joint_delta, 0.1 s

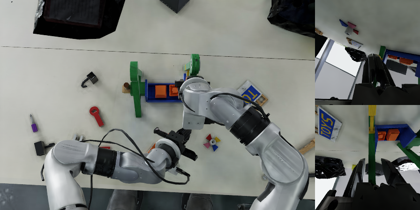R joints -107 -39 89 20 -27 -35 58, 379 -43 133, 48 4 -88, -8 100 0, 36. L joints -69 37 -93 -23 80 16 -54, 275 -50 50, 66 -48 -58, 36 88 -32, 0. Camera 145 19 834, 24 2 -97, 10 -100 0

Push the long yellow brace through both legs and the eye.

R511515508522484498484501
